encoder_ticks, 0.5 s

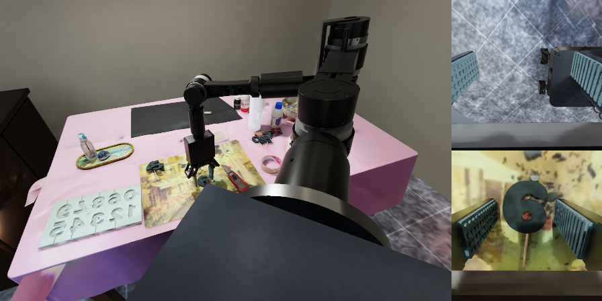R joints -9 -4 -107 88 81 48, 388 -515 18, 0 1 -100, -57 -82 0, 57. L joints -21 6 -112 80 -108 151, 367 432 181, 0 1 -100, -1 -100 -1, 84. Torso joints 135. Base. Head -65 40. Camera 72 -51 642, 32 -68 -65, -91 -42 -1
1946,2008,834,3053,2974,2593,57,1813,2116,771,2961,814,3762,84,135,0,0,2048,1308,2502

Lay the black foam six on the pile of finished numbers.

1946,2010,835,3053,2974,2594,49,1813,2116,771,2961,814,3762,84,135,0,0,2048,1310,2502
